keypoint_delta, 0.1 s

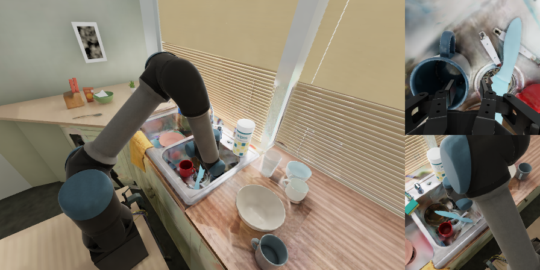R 82 774 672, 2 100 0, -100 2 1, 36. Camera 874, 2 59 80, 100 -4 0

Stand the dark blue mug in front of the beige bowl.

R501511499496500500505499500
